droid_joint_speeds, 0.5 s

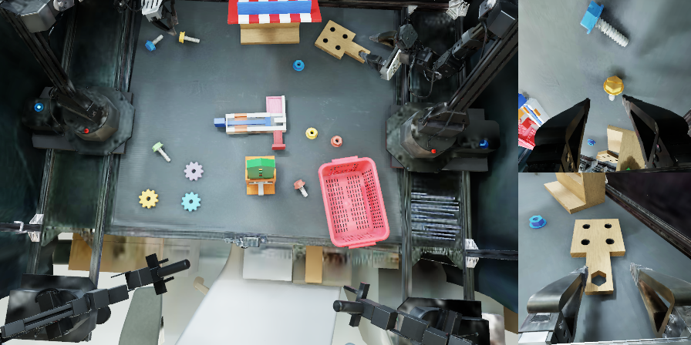R joints -96 19 68 -67 -67 2, 270 -313 38, 47 80 -37, 87 -50 3, 52. L joints 69 14 19 -22 70 -109, 283 264 70, -31 -26 -92, 94 7 -34, 41. Camera -311 -21 1048, 18 1 -98, 6 -100 0

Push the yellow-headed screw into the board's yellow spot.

[0.00, -0.02, 0.00, 0.00, 0.01, 0.02, 0.11, -0.02, 0.03, 0.06, 0.00, -0.10, 0.03, 0.29]
